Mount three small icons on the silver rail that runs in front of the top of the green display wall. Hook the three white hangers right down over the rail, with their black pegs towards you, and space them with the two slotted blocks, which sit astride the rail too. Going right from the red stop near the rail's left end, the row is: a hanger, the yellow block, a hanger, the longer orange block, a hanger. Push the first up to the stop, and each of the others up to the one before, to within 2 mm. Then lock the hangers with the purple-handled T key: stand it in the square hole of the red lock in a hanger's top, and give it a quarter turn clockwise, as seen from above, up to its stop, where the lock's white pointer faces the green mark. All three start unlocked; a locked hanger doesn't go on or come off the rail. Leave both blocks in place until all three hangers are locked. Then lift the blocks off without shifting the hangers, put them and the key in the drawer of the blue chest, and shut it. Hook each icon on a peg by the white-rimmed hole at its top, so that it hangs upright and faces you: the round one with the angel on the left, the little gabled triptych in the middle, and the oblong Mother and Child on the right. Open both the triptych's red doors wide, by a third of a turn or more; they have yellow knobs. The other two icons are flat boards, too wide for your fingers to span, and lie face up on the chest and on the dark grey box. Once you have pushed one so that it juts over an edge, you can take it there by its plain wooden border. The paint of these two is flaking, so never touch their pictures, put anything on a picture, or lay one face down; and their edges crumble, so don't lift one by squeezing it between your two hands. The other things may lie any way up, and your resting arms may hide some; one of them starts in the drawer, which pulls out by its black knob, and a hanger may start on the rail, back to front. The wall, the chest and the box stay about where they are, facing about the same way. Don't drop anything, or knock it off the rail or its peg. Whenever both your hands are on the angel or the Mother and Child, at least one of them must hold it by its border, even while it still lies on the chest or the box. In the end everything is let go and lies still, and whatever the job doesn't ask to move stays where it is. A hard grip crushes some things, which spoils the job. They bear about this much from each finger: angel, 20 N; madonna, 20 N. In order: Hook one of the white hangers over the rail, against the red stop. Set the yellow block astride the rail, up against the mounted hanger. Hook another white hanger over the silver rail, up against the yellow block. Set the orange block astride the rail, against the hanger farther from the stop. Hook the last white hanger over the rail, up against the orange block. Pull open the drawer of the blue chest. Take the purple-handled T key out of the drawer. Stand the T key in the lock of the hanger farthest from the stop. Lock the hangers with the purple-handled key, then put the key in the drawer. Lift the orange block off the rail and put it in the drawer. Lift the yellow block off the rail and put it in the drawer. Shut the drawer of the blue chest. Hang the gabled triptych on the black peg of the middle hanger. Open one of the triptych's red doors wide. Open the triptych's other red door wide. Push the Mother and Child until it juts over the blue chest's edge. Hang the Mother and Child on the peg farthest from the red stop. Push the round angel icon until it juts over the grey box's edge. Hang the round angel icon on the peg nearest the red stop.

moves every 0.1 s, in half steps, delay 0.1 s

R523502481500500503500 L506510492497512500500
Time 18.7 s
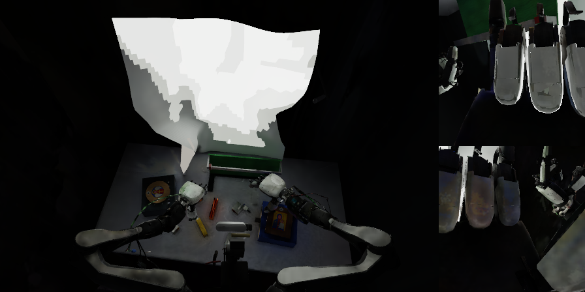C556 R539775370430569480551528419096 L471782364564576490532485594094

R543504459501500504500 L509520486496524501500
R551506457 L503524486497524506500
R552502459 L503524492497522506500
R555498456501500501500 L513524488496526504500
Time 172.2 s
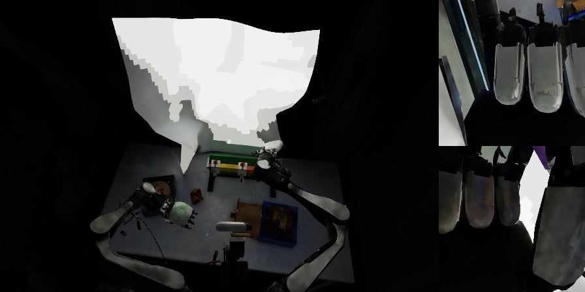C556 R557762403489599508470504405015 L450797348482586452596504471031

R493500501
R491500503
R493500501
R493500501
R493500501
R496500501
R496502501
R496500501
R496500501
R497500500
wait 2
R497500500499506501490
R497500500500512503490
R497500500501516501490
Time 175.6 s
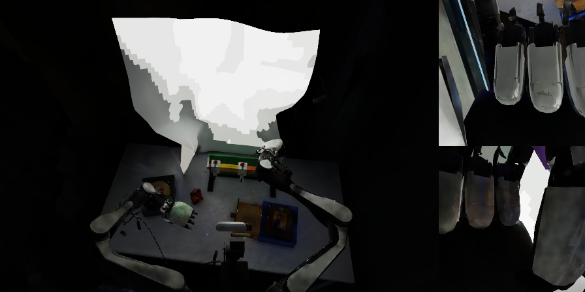C556 R557760403488599507475504403015 L450797348482586452596504471032

R510488499
R521494499
R524496499499504496490
R524498499497504494490
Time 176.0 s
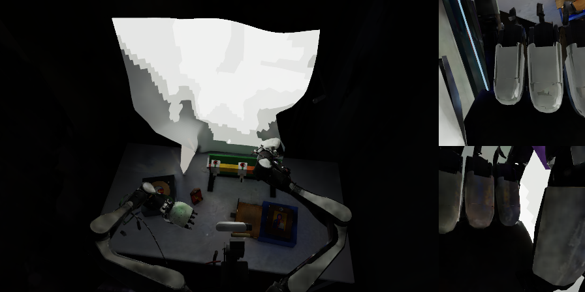C556 R553758403485599507477503403015 L450797348482586452596504471032

R524498499500504494490
R524498499500504494490
R518498499
R513500499
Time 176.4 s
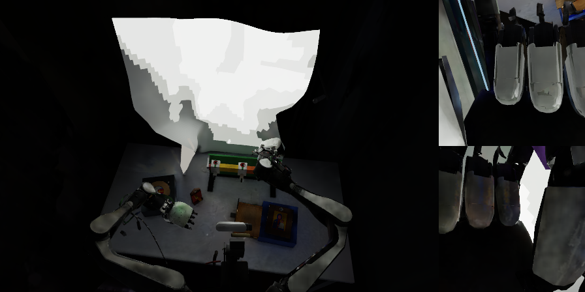C556 R555758403486599507477503403015 L450797348482586452596504471032

R506500500
hold
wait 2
R499484499500492500490
R496466498500486500490
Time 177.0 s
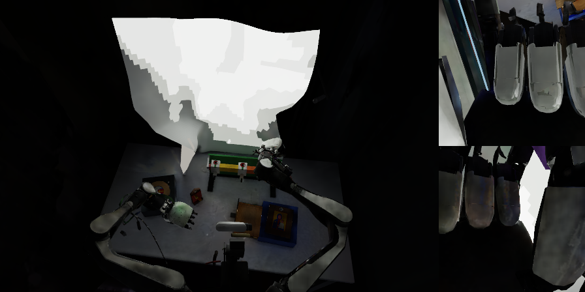C556 R556758402487599506477503403015 L450797348482586452596504471032

R490462501500474503490
R482470504500464503490
R476478504498462504490
R474480505500462503490
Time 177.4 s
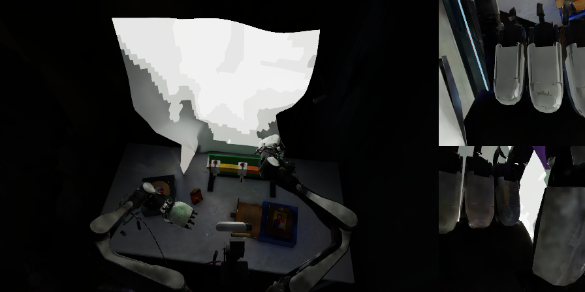C556 R554752402487599501496501400015 L450797348482586452596504471032

R469482508500462503490
R466486508498460504490
R463488508498462504490
R463490510500464503490
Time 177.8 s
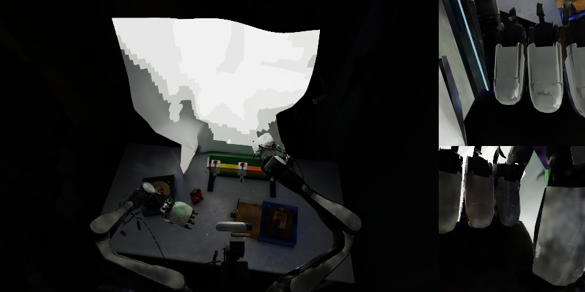C556 R547750402487599494525498403015 L450797348482586452596504471032

R464492512500464503490
R463496513498464504490
R463498513498464504490
R463500513498464504490
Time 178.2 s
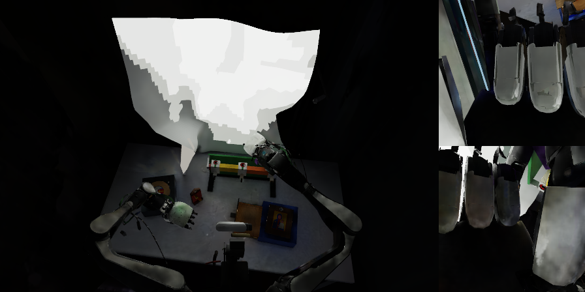C556 R540749403489599489551496414015 L450797348482586452596504471032

R460502513498464504490
R461504515499464501490
R466510513497466500490
R466512513496466501490
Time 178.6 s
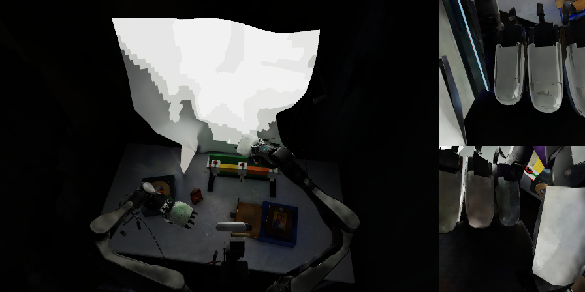C556 R532750405492599485573496432015 L450797348482586452596504471032

R470514512496466501490
R474514511496468501490
R487512507497482500490
R491512505497484500490
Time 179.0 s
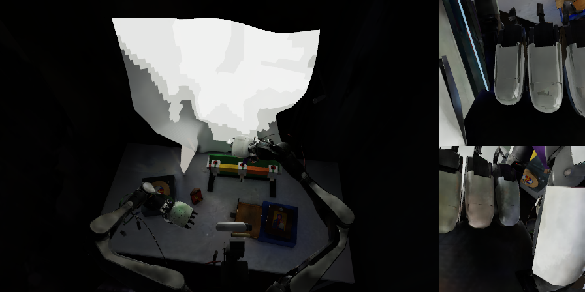C556 R526752406495598482587496451015 L450797348482586452596504471032

R489512505497478500490
R487512504496480498490
R493510504496488498490
R493510501497484500490
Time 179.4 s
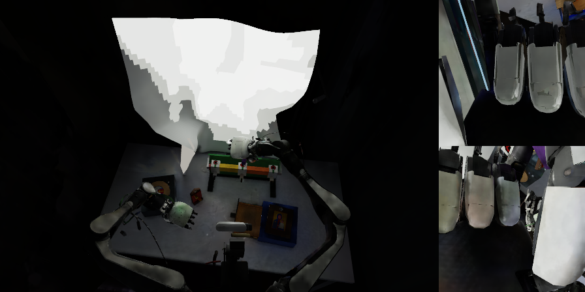C556 R523754407498598480593495464015 L450797348482586452596504471032

R493512501497478500490
R493514501496478498490
R494512503497486500490
R497506503
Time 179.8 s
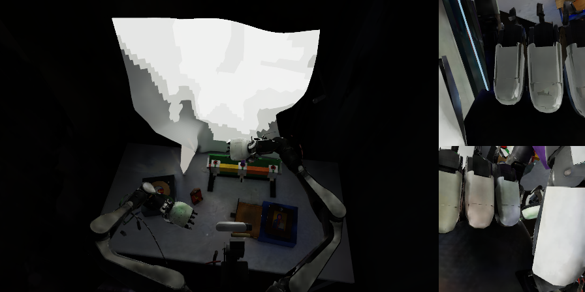C556 R522756407500598479597495477015 L450797348482586452596504471032

hold
hold
hold
hold
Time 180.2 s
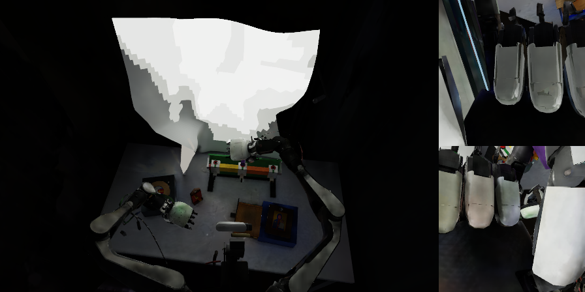C556 R522756407501598479598495479015 L450797348482586452596504471032

R496504501
R496510504
R496510504
R499504501
hold
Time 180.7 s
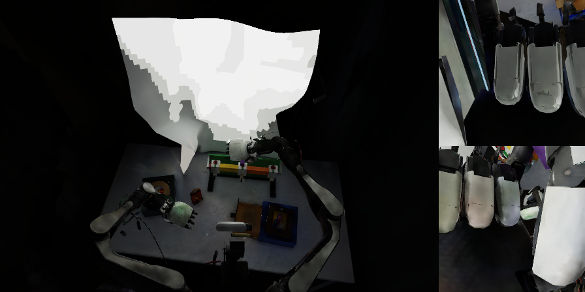C556 R521758408501598478598495479015 L450797348482586452596504471032

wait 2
R499498501501500499490
hold
R500506500
R500512500
R500508500
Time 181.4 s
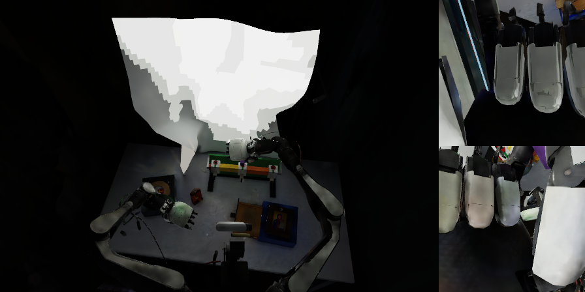C556 R521758408501598479598494479015 L450797348482586452596504471032

R501510499
R501512499
R503510500
R504512499
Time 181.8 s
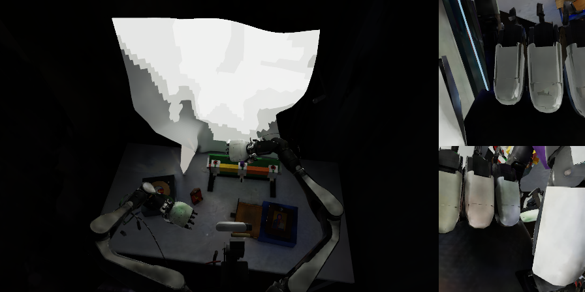C556 R521760408501598479598495479015 L450797348482586452596504471032

R504514499
R503514500
R504512502
R503504500
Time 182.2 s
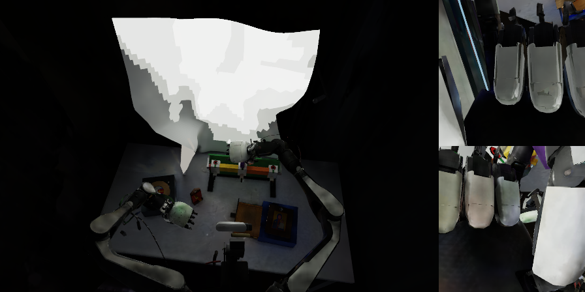C556 R521762408500598478598495478015 L450797348482586452596504471032

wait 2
R500500500501510499490
R497500500503522500490
R497496500506528500490
R497494500506530500490
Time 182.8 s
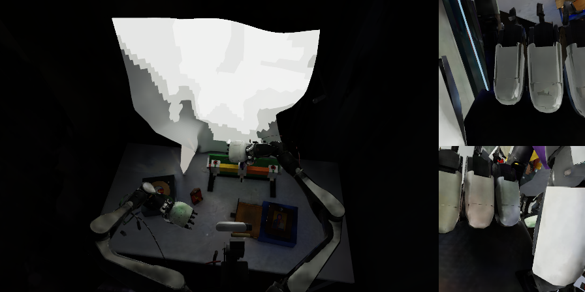C556 R521762408499598478595494468015 L450797348482586452596504471032

R496496498506530500490
R496496498507532502490
R496496498507534502490
R493494498506536500490
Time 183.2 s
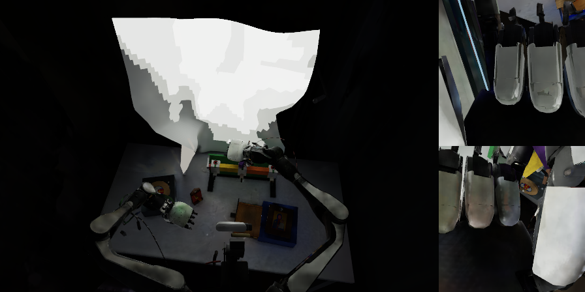C556 R522762408494598481584494446015 L450797348482586452596504471032

R493494498506536500490
R490496496507532499490
R490498496506532497490
R493498496504534496490
